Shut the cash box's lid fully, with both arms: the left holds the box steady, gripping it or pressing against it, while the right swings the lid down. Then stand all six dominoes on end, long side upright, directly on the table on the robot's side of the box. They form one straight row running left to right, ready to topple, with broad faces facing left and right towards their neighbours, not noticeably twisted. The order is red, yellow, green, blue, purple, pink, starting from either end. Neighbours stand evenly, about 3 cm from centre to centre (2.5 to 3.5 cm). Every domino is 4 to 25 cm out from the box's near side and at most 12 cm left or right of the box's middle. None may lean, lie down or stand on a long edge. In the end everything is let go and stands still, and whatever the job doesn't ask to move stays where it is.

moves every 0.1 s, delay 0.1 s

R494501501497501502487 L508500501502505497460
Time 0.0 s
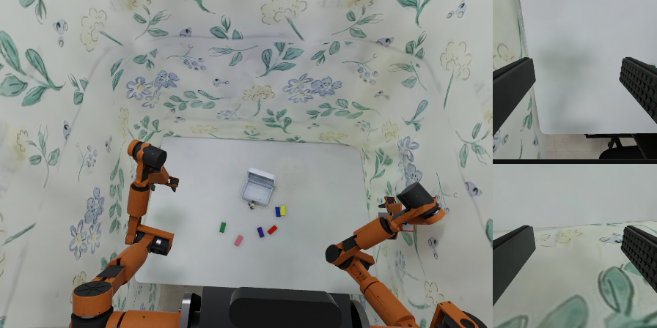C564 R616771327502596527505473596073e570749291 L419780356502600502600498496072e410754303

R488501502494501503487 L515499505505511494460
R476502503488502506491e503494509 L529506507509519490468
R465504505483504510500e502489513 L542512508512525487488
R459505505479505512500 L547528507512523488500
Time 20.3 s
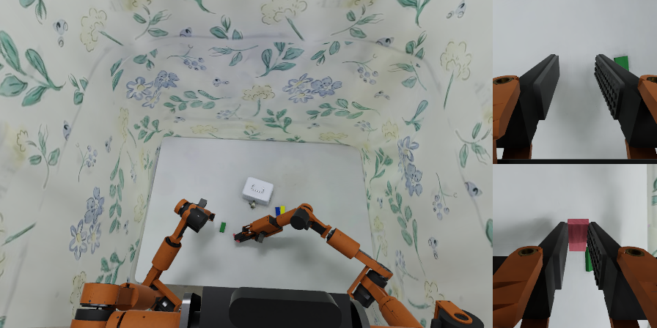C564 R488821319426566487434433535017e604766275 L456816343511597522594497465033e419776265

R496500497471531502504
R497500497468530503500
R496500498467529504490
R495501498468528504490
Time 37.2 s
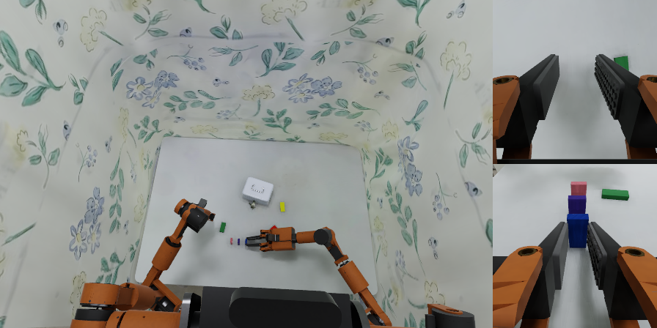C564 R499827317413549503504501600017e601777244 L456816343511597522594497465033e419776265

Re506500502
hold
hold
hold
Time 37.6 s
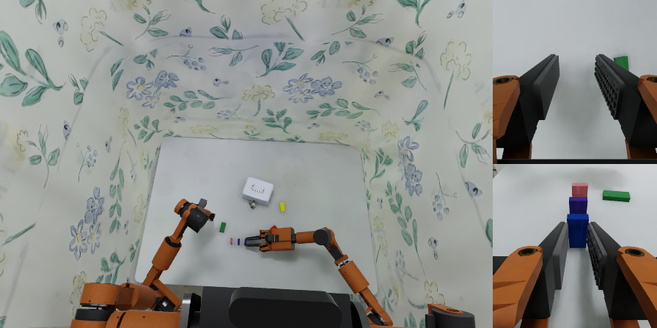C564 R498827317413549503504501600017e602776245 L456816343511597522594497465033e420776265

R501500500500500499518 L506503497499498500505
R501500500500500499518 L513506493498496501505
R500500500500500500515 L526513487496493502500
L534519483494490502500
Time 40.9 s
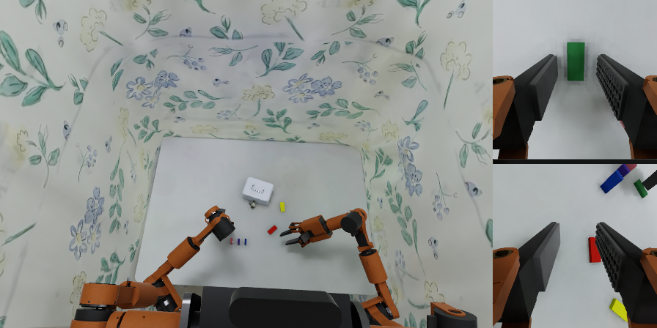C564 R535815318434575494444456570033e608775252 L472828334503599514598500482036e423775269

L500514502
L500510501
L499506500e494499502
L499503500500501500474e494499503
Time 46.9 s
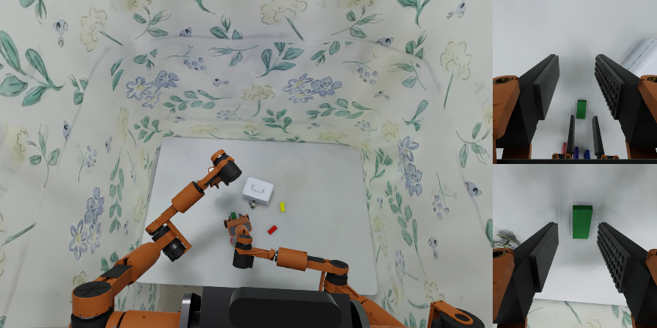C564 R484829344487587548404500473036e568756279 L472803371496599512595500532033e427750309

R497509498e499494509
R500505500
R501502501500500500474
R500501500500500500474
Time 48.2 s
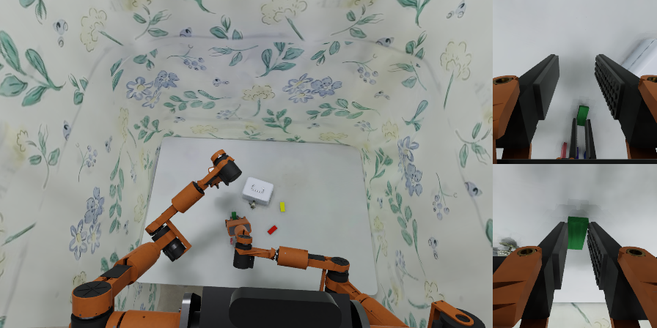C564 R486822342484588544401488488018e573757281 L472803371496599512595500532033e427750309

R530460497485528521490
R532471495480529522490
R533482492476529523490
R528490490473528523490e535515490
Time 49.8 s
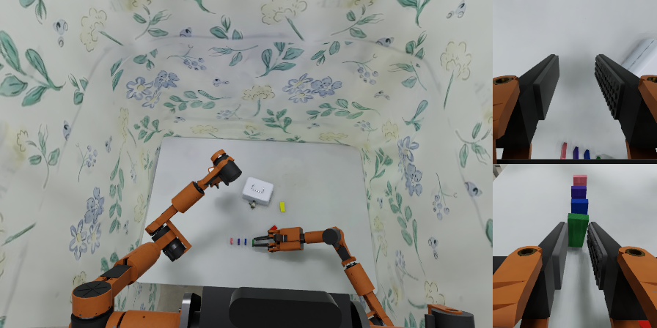C564 R506826317414550503504501600018e603777242 L472803371496599512595500532033e427750309

R500505500
hold
hold
hold
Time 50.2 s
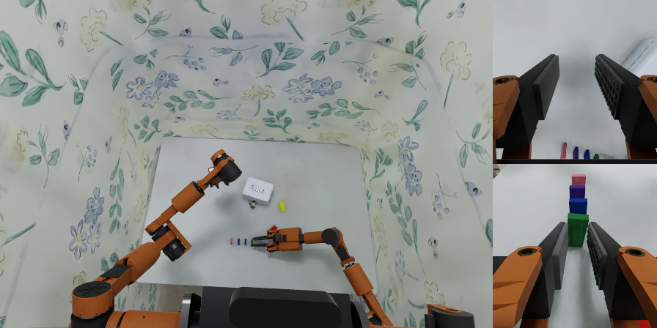C564 R505826317413549503504501600018e602777242 L472803371496599512595500532033e427750309

hold
R500500500500500500518
R500499500500500500518
R500499500500500500515
hold
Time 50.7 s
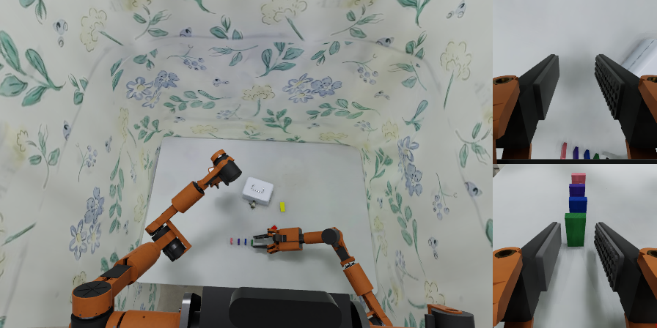C564 R506826317413550503504501600032e602777242 L472803371496599512595500532033e427750309

R502497500500500500505
R505496500500500500505
R507494505506500495500e511500501
R509491510512499490500e511499501
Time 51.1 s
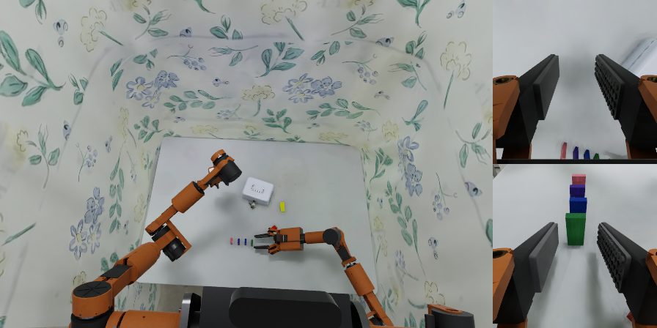C564 R507825318414551504504499600036e603777242 L472803371496599512595500532033e427750309

R509494516522496482500
R508497523529494475500
R507499523532492471500
R508501523535491469500
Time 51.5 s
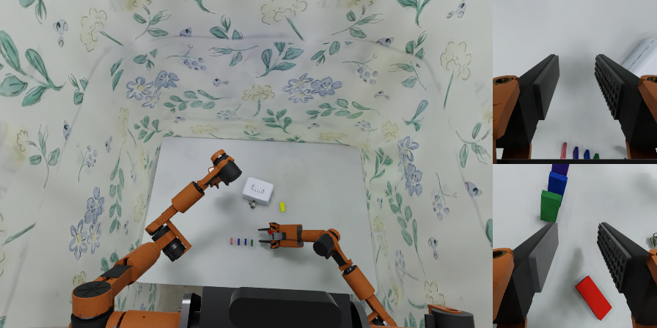C564 R513824327438575523487461591036e604777243 L472803371496599512595500532033e427750309

R510499524534488469500
R512499524531486468500
R515499526526482468500
R518499528522478466500
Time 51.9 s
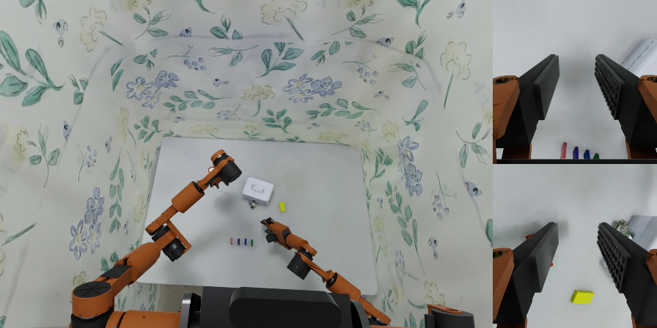C564 R517824336469582548444443560036e601775249 L472803371496599512595500532033e427750309

R521497529516474467500
R523499526509472467500
R525499528504473470500
R527498530502474473500
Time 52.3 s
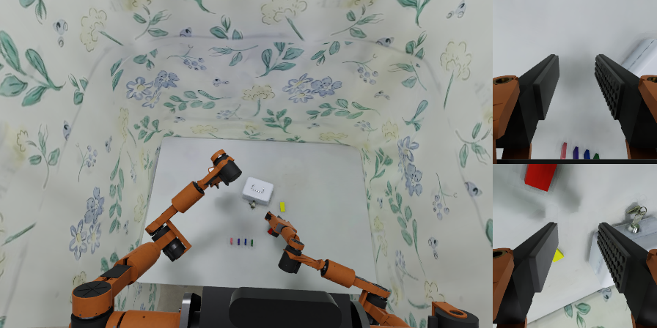C564 R528824348489585552405476520036e604770267 L472803371496599512595500532033e427750309

R524502525500480479500
R518504519499486486500
R510504510500492492500
R504503504500498497500
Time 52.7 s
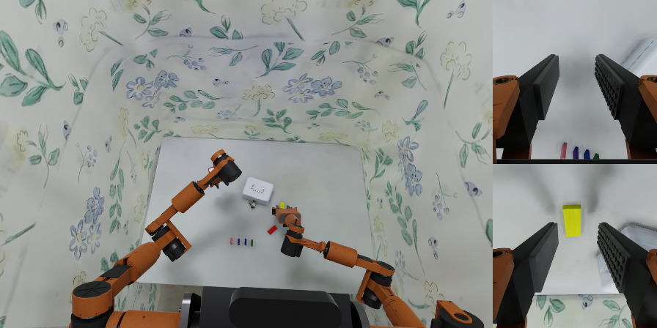C564 R538825356499587550400500498036e607764279 L472803371496599512595500532033e427750309

R501502501
hold
hold
hold
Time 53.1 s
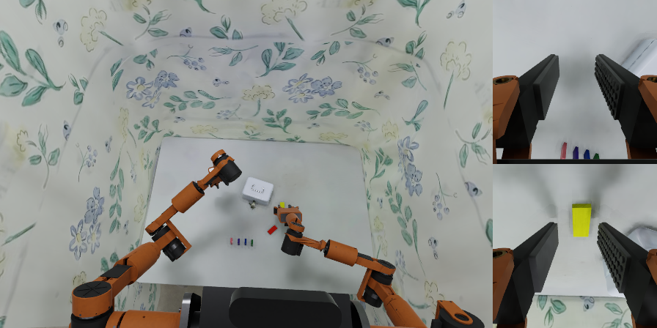C564 R538826356499587549400500498036e607763280 L472803371496599512595500532033e427750309

R499503500
R498507500
R498511499500499500500
R498513499
R499510500
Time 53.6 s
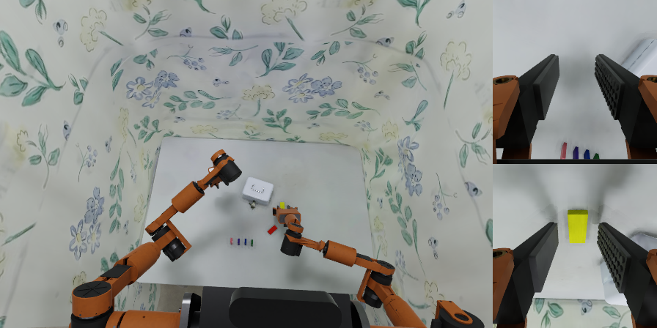C564 R537830356498587549400500496036e607764280 L472803371496599512595500532033e427750309

R499506500
R499502500500500500473
R500500500500500500473
R500500500500500500483
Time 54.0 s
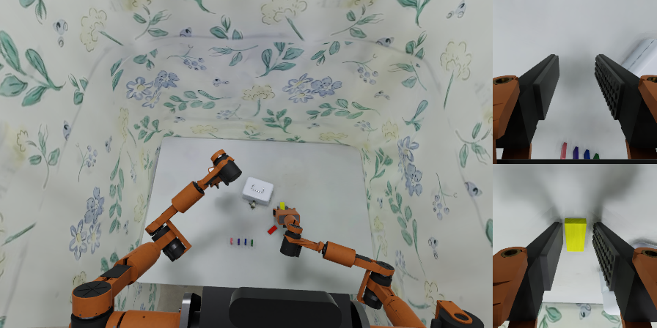C564 R536832356498587549400500495017e606764279 L472803371496599512595500532033e427750309

R500500500500500500493
R500500499500500500493
R500500500500500500493
R500496499499501501490
R499492497499502502490
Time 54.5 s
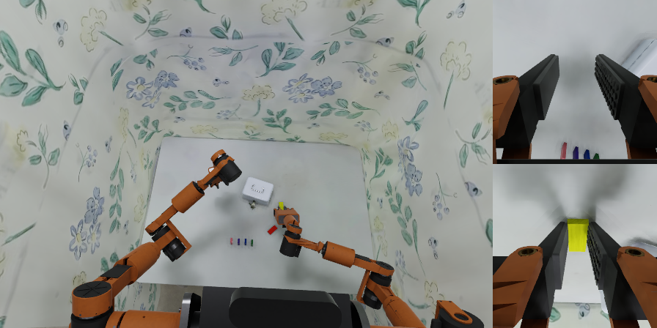C564 R536831355498587549400500496017e606764279 L472803371496599512595500532033e427750309

R493482491494508507490
R488474484488513512490
R484473477482520519490
R480474471478526524490
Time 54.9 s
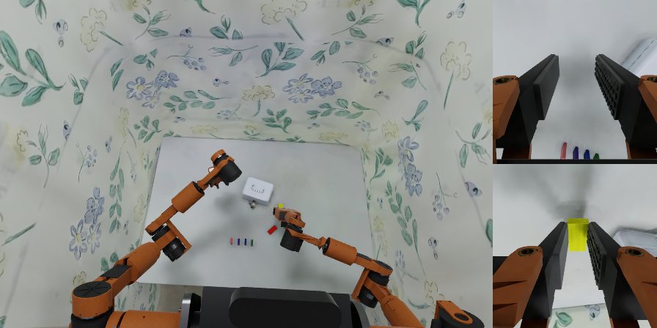C564 R532822349490593535403482518017e604765278 L472803371496599512595500532033e427750309

R480484470477526526490
R481492471476526527504
R483497470475527528490
R483499470475526528493
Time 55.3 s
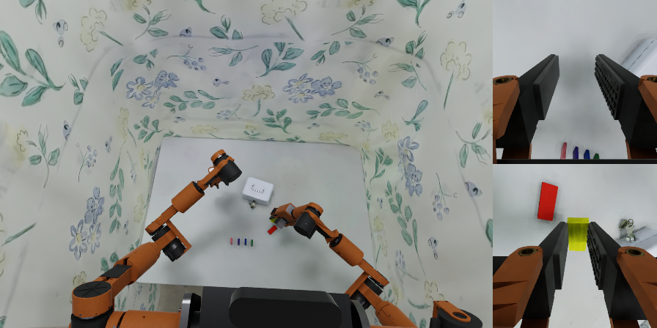C564 R523817337460591513434461564017e601769269 L472803371496599512595500532033e427750309

R486501471474525527493
R488502473473524527493
R489506473472523526490e506511459
R490510472471523524490e505509458
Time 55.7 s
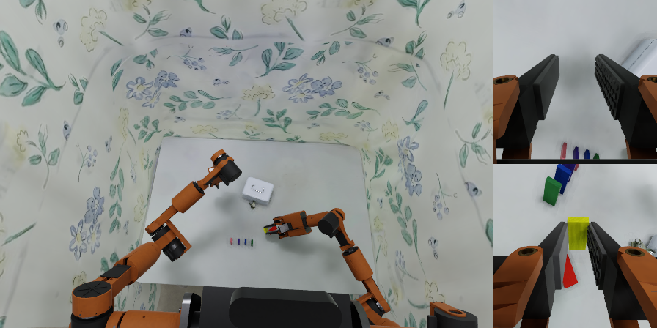C564 R516817325427568503480474594017e601775252 L472803371496599512595500532033e427750309

R492515476475518519490
R494519480481513514490
R496516489490507508490
R498512496496503503490
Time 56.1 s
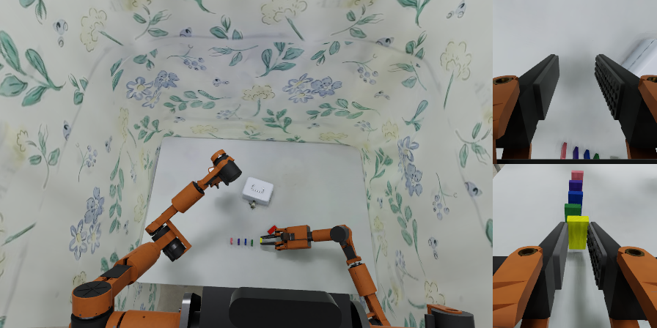C564 R513825316414551502503500600017e601777240 L472803371496599512595500532033e427750309

R499508499
R500504500e508500502
R500502500500500500504e509500502
R500501499500500500490
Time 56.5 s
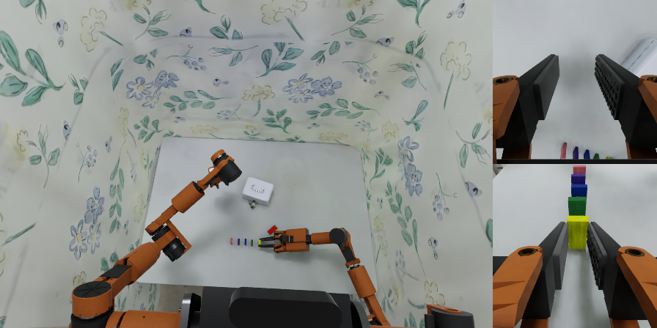C564 R512826317413550503504501600017e601777239 L472803371496599512595500532033e427750309

R500500500500500500493
R501500500500500500493
R501500500500500500518
R500500500500500500518
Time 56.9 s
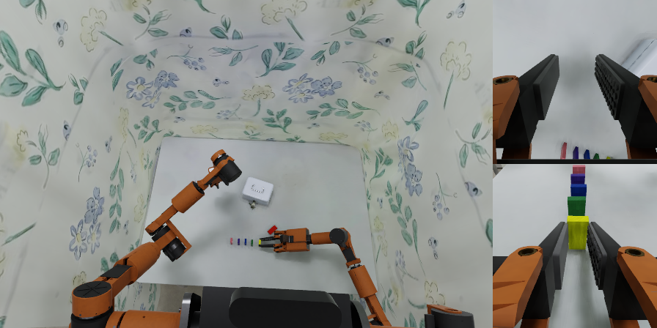C564 R513826317413550503504501600020e602777239 L472803371496599512595500532033e427750309

R500499500500500500514
hold
R502498500500500500505
R504496500500500500505e509500501
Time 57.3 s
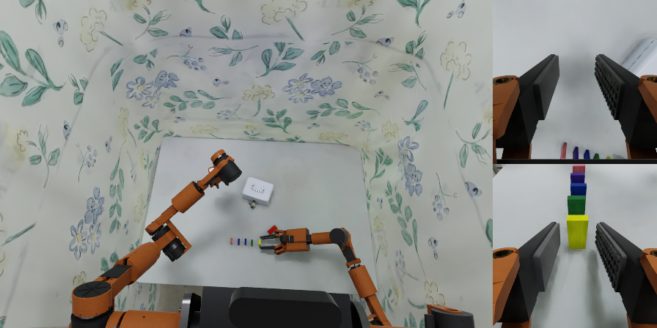C564 R513826317413550503505501600034e603777239 L472803371496599512595500532033e427750309

R506491501504499495500e511500500
R508486502507498491500
R508488505513497482500
R507490508519495474500
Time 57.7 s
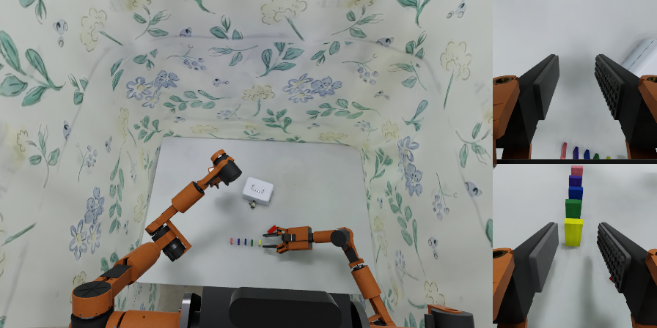C564 R517822318423563507502491600036e604777241 L472803371496599512595500532033e427750309

R506495510521492469500
R505500512520492466500
R504498514518490465500
R505499514516488464500
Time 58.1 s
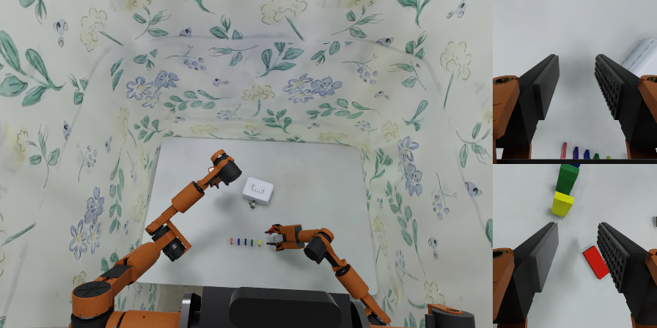C564 R520822322462590520477470592036e597774251 L472803371496599512595500532033e427750309

R504497515513487463500e463480552
R503497514510487462500e457473553
R504499515508487462500
R503500514505489465500
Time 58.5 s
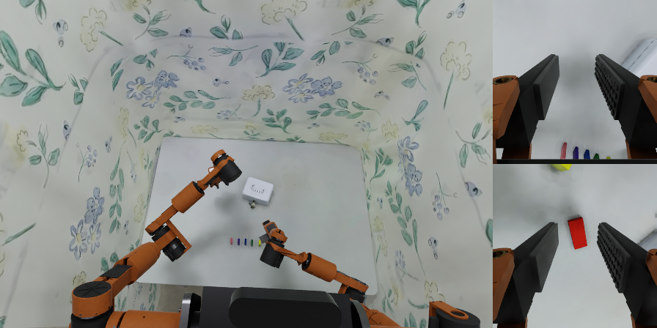C564 R523823328512595529445482581036e580765270 L472803371496599512595500532033e427750309

R501505508503492473500
R499508505502494481500e470473522
R498507502500496490500e487481521
R500504502500498496500
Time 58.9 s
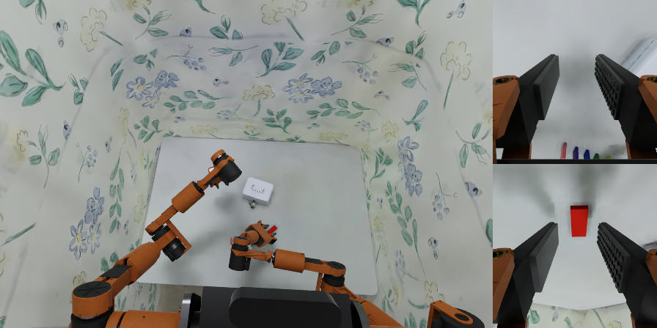C564 R524825330537587533434500575036e566756278 L472803371496599512595500532033e427750309

R500502500
hold
hold
hold
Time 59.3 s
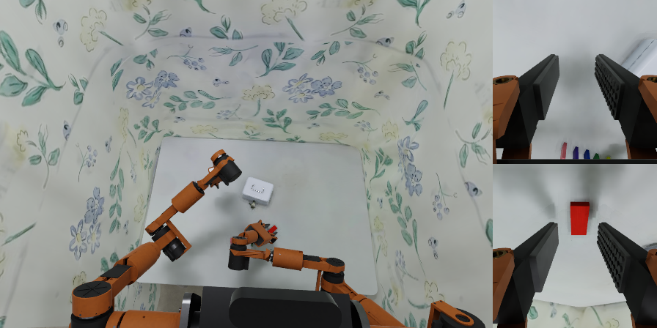C564 R524826330538587533434501575036e565754280 L472803371496599512595500532033e427750309

R499504500
R499507500
R499510500
R499513500
R499510500
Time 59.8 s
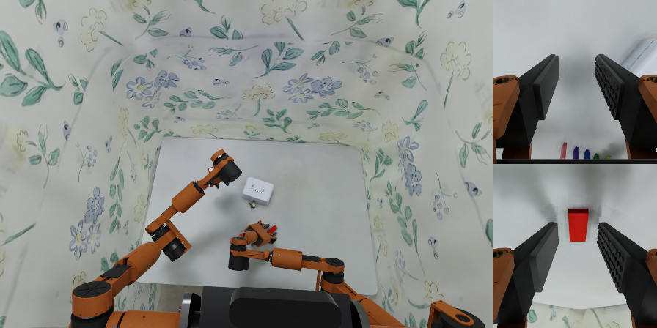C564 R523829330538587533434501575036e565754280 L472803371496599512595500532033e427750309

R500506501
R500502501500500500474
R500501500500500500474e501498505
R500500499500500500482
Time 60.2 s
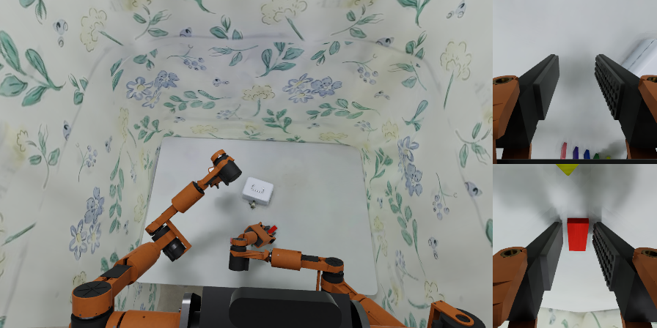C564 R523832330538587533434501575017e565754280 L472803371496599512595500532033e427750309

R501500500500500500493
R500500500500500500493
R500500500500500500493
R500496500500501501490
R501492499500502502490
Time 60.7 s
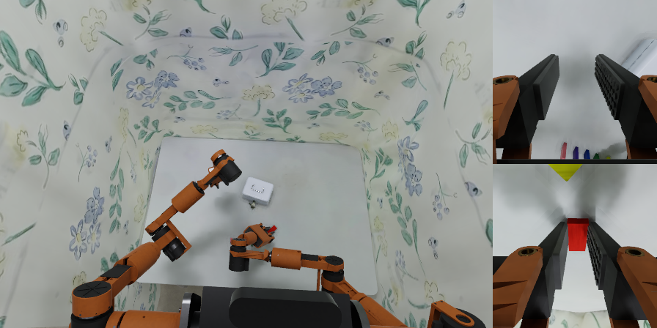C564 R523831330537587533434500575017e566754281 L472803371496599512595500532033e427750309

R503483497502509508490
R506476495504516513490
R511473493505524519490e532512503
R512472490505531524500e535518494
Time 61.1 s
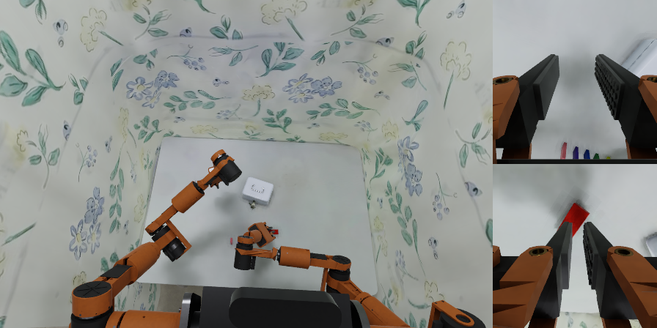C564 R524823328529590531450487586005e572757281 L472803371496599512595500532033e427750309

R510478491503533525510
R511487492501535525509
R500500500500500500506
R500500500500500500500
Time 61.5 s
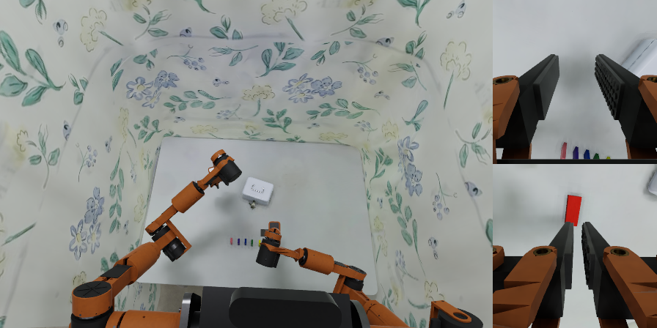C564 R528816325516595527490474596008e584764275 L472803371496599512595500532033e427750309

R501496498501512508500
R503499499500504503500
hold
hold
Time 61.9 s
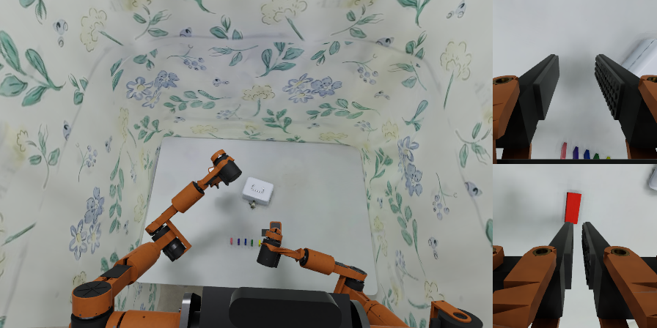C564 R528815325511596527502473596008e584764275 L472803371496599512595500532034e427750309

hold
hold
R501497505498500501530
R502495510497500502530
R502494514493500508520e500501499
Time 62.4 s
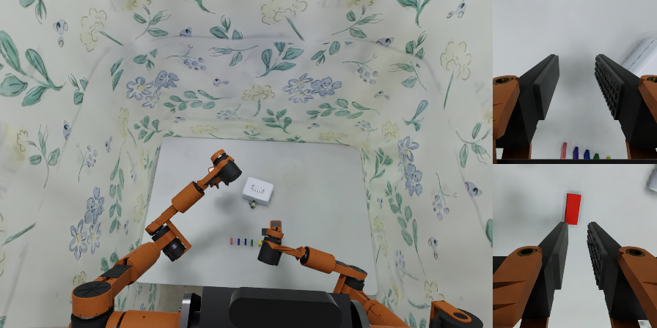C564 R528814327510596525502475597034e585764276 L472803371496599512595500532034e427750309

R502494515489500513500e505502500
R501496511484502520500
R500499507480500525500
R500500504479500526500
